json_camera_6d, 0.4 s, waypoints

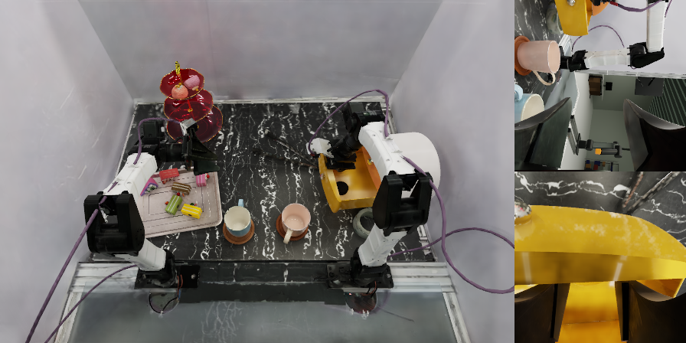R 270 -29 963, -30 41 86, -15 -91 39, 46. L -128 -32 840, 100 -4 9, 5 -53 -84, 54. Camera 953, -2 -51 -86
{"right": {"position": [0.270, -0.029, 0.963], "rotation": [-0.942, 0.009, -0.337, -0.147, -0.911, 0.385], "gripper": 0.046}, "left": {"position": [-0.128, -0.032, 0.840], "rotation": [-0.083, -0.845, 0.528, 0.050, -0.533, -0.845], "gripper": 0.054}}

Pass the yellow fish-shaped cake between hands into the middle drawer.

{"right": {"position": [0.275, -0.013, 0.960], "rotation": [-0.951, -0.032, -0.307, -0.118, -0.882, 0.457], "gripper": 0.003}, "left": {"position": [-0.128, -0.032, 0.840], "rotation": [-0.082, -0.845, 0.528, 0.051, -0.532, -0.845], "gripper": 0.054}}
